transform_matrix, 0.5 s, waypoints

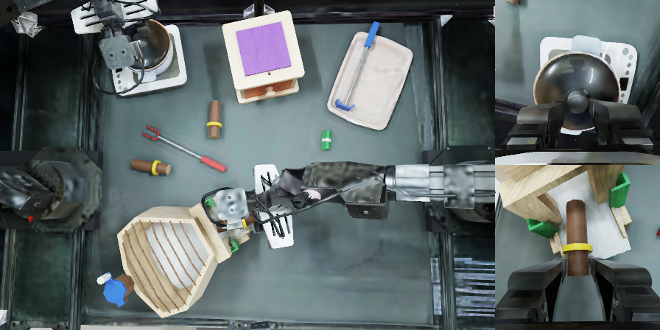R -57 15 95, -31 45 -84, 95 19 -25, 24. L 321 256 126, -1 -1 -100, -26 96 0, 24. Camera -1 5 702, 9 3 -100, 0 -100 -3
right matrix: -0.044 0.950 -0.310 -0.057 0.871 0.188 0.454 0.015 0.490 -0.250 -0.835 0.095; gripper: 0.024
left matrix: -0.964 -0.264 -0.006 0.321 -0.264 0.964 -0.005 0.256 0.007 -0.003 -1.000 0.126; gripper: 0.024

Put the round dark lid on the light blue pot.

right matrix: -0.048 0.947 -0.318 -0.067 0.859 0.202 0.471 0.041 0.510 -0.251 -0.823 0.090; gripper: 0.000
left matrix: -0.965 -0.264 -0.004 0.323 -0.264 0.965 -0.007 0.256 0.006 -0.006 -1.000 0.116; gripper: 0.000
